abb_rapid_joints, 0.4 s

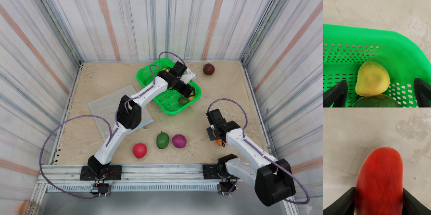R joints 20 58 28 -44 18 3, 196 -293 50, 36 -22 -91, 18 -94 29, 45. L joints -41 148 140 -47 22 1, 430 -160 97, 16 -63 -76, -78 -55 30, 74. Camera -165 3 956, 49 0 -87, -1 -100 0
T_ROB_R: MoveAbsJ [19.6,57.6,28.2,-44.3,18.4,3.3], vmax, fine, tool0;
T_ROB_R: g_MoveTo 45.3;
T_ROB_L: MoveAbsJ [-41.4,148.0,140.3,-46.8,21.7,0.9], vmax, fine, tool0;
T_ROB_L: g_MoveTo 73.8;

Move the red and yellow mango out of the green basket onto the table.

T_ROB_R: MoveAbsJ [19.4,59.8,26.3,-39.6,18.1,3.1], vmax, fine, tool0;
T_ROB_R: g_MoveTo 40.3;
T_ROB_L: MoveAbsJ [-41.6,153.4,139.9,-43.4,21.5,0.8], vmax, fine, tool0;
T_ROB_L: g_MoveTo 73.3;
